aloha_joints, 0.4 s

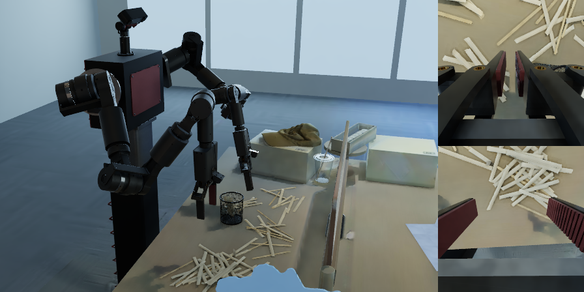R joints -69 60 127 -110 45 143 16, 446 -434 181, 0 2 -100, -1 -100 -2, 86. L joints 18 97 -37 -70 -44 88 -95, 468 -47 104, 26 -20 -95, 14 -96 24, 13. Camera 943 -1675 885, -32 88 -34, 94 35 0
[0.307, 1.690, -0.646, -1.214, -0.761, 1.539, -1.658, 0.15, -1.207, 1.056, 2.210, -1.921, 0.793, 2.488, 0.279, 1.00]

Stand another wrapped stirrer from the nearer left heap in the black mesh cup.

[0.253, 1.806, -0.658, -0.848, -0.895, 1.570, -1.884, 0.13, -1.207, 1.056, 2.210, -1.921, 0.793, 2.488, 0.279, 1.00]
